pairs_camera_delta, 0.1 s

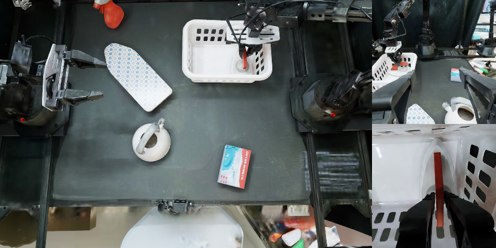R 191 -228 791, 1 21 98, 100 1 -1, 10. L -195 -102 557, 100 2 -2, -3 96 -26, 63. Camera 806, 0 -20 -98

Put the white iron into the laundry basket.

R: position x=+1 y=+3 z=+5 rotation rx=+0.1 ry=+0.1 rz=+0.3 grip=-10
